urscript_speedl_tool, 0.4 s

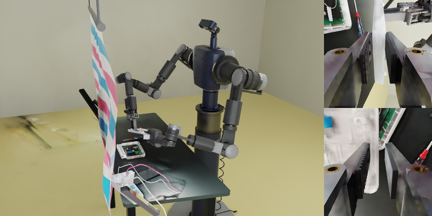R -178 774 1756, 13 88 -46, -65 43 63, 17. L -89 741 1597, -37 26 89, 3 -96 29, 14. Camera 878, 0 34 94, 100 0 0

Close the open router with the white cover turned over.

speedl(in_tool([0.001, 0.000, -0.026, -0.01, 0.00, 0.00]), a=5) # right
rq_move(194) # right
speedl(in_tool([0.000, 0.000, 0.000, 0.00, 0.00, 0.00]), a=5) # left
rq_move(255) # left
